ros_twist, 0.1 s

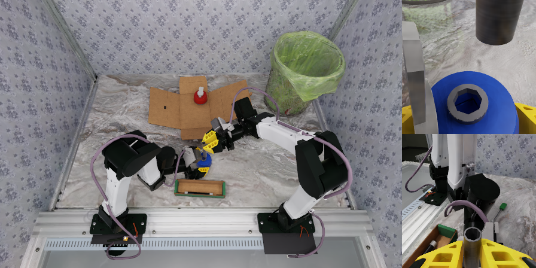R 237 -16 175, -32 93 -20, 95 32 -2, 13. L 244 -7 16, 30 -91 -29, -95 -32 0, 70. Camera -112 -1 853, 50 0 -87, 0 -100 -1

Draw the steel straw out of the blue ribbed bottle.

right_twist: {linear: {x: 0.000, y: 0.000, z: 0.000}, angular: {x: 0.00, y: 0.00, z: 0.00}}
right_gripper: {position: 0.000}
left_twist: {linear: {x: 0.005, y: 0.000, z: -0.001}, angular: {x: 0.00, y: 0.00, z: 0.00}}
left_gripper: {position: 0.059}
